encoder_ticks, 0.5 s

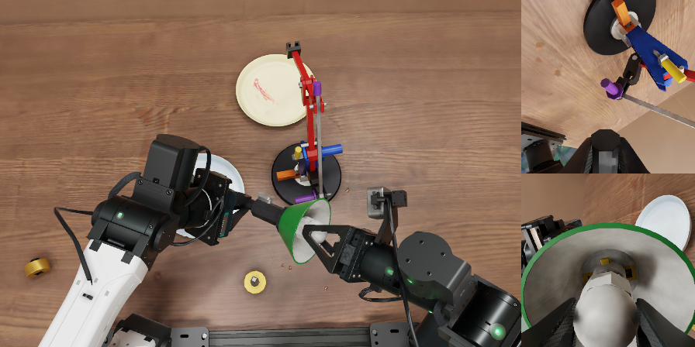R joints 49 36 39 -28 -9 66, 160 -34 274, 49 77 -42, 9 -52 -85, 36. L joints -22 64 55 -49 29 -95, 226 73 217, 25 -62 -74, 84 -25 49, 16. Camera 36 40 917, 32 1 -95, -2 -100 -1
2601,2460,2493,1726,1951,2804,36,1795,2780,2679,1485,2374,965,16

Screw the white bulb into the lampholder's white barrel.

2607,2468,2501,1723,1951,3353,32,1795,2780,2679,1486,2374,967,0
